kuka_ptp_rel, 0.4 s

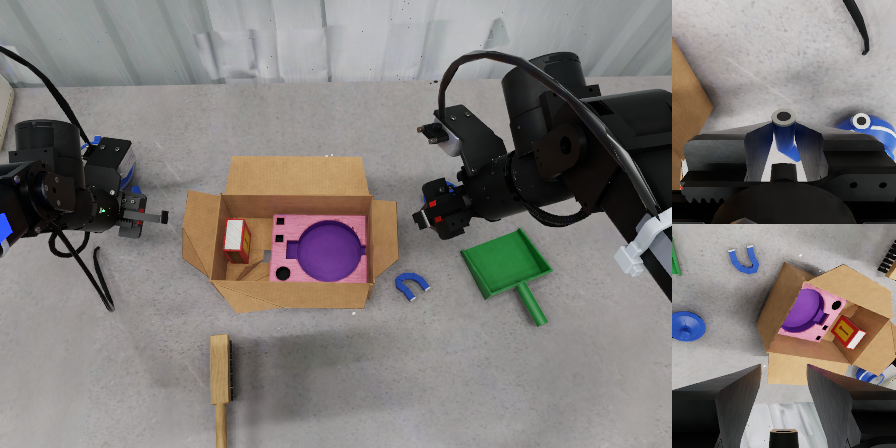R joints 4 93 78 -59 -21 -11, 347 -174 240, 21 38 -90, -32 90 30, 39. L joints 1 118 80 -31 8 16, 454 234 97, 31 -14 -94, 29 96 -5, 20. Camera 139 -20 740, 38 -6 -92, -12 -99 1

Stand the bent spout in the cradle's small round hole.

R: PTP_REL {A1 8.35, A2 28.29, A3 34.74, A4 -19.34, A5 -11.29, A6 1.01}
R: GRIP(40.1)
L: PTP_REL {A1 -3.43, A2 -14.76, A3 -8.86, A4 4.14, A5 12.55, A6 6.39}
L: GRIP(0.0)
